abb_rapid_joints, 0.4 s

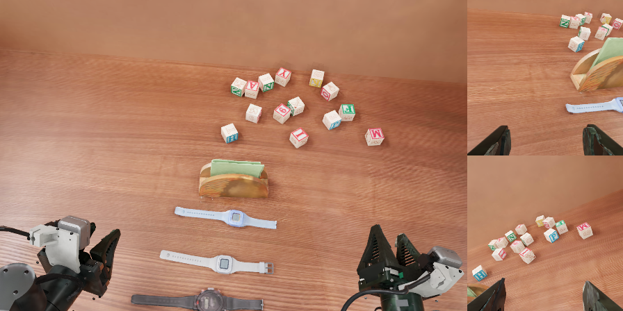R joints -8 25 2 17 -9 23, 271 -258 189, 99 2 -12, -3 -91 -41, 49. L joints 1 18 6 -10 16 -3, 241 209 154, 91 -25 -34, -21 -97 16, 43. Camera 40 -17 805, 50 3 -87, 10 -99 2
T_ROB_R: MoveAbsJ [-8.2,25.4,1.9,17.4,-9.1,23.4], vmax, fine, tool0;
T_ROB_R: g_MoveTo 49.1;
T_ROB_L: MoveAbsJ [1.4,17.6,6.4,-10.0,16.2,-3.0], vmax, fine, tool0;
T_ROB_L: g_MoveTo 43.4;

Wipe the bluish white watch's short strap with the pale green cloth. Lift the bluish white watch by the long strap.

T_ROB_R: MoveAbsJ [-7.9,43.5,11.3,21.0,-26.0,7.4], vmax, fine, tool0;
T_ROB_R: g_MoveTo 48.0;
T_ROB_L: MoveAbsJ [0.3,32.7,16.4,-15.8,23.9,16.5], vmax, fine, tool0;
T_ROB_L: g_MoveTo 42.4;
